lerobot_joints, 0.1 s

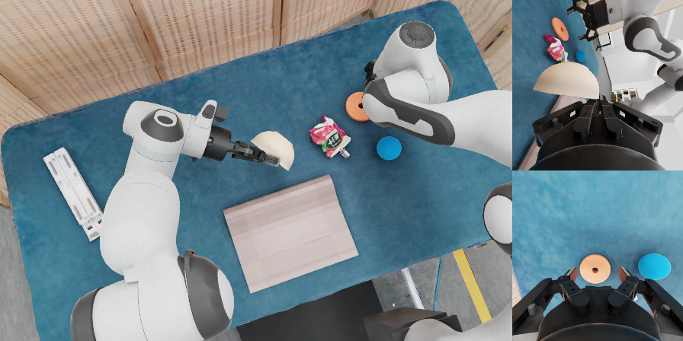R joints -24 37 20 -105 -18 139 48, 647 -301 66, 1 0 -100, -100 -6 -1, 85. L joints 7 36 -9 -102 -55 88 18, 517 25 189, -44 -85 -28, -31 -15 94, 6. Camera 250 125 1206, 24 -6 -97, -25 -97 0
{"right_j1.pos": -23.9, "right_j2.pos": 37.0, "right_j3.pos": 20.3, "right_j4.pos": -104.7, "right_j5.pos": -17.9, "right_j6.pos": 139.1, "right_j7.pos": 47.9, "right_grip.pos": 100, "left_j1.pos": 7.3, "left_j2.pos": 36.2, "left_j3.pos": -9.2, "left_j4.pos": -101.8, "left_j5.pos": -54.8, "left_j6.pos": 88.2, "left_j7.pos": 17.8, "left_grip.pos": 7}

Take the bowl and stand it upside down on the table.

{"right_j1.pos": -23.5, "right_j2.pos": 38.9, "right_j3.pos": 19.9, "right_j4.pos": -101.9, "right_j5.pos": -18.1, "right_j6.pos": 137.3, "right_j7.pos": 47.6, "right_grip.pos": 100, "left_j1.pos": 9.0, "left_j2.pos": 41.0, "left_j3.pos": -10.5, "left_j4.pos": -97.4, "left_j5.pos": -50.8, "left_j6.pos": 85.3, "left_j7.pos": 33.9, "left_grip.pos": 0}
